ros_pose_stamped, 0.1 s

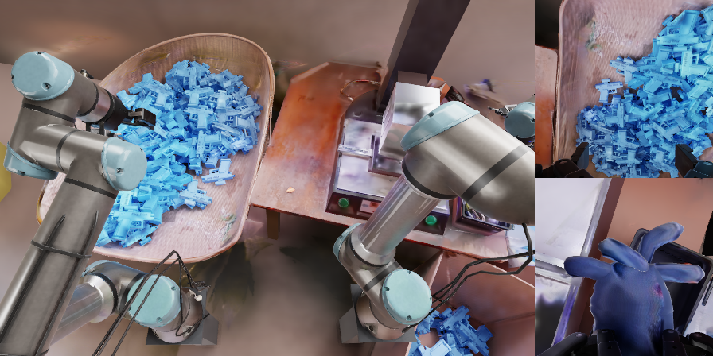R 409 -692 646, -1 0 -100, 5 -100 0, 39. L 376 357 889, 47 -2 -88, 2 100 -2, 87. Camera -160 9 1461, 54 2 -84, -1 -100 -3
right_pose: {position: {x: 0.4094, y: -0.6917, z: 0.6458}, orientation: {x: -1.000, y: -0.026, z: 0.003, w: 0.001}}
right_gripper: {position: 0.0392}
left_pose: {position: {x: 0.3762, y: 0.3572, z: 0.8886}, orientation: {x: 0.005, y: 0.970, z: -0.010, w: 0.242}}
left_gripper: {position: 0.0873}

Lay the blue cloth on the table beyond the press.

right_pose: {position: {x: 0.3385, y: -0.6346, z: 0.6765}, orientation: {x: -0.990, y: -0.138, z: 0.003, w: 0.001}}
right_gripper: {position: 0.0000}
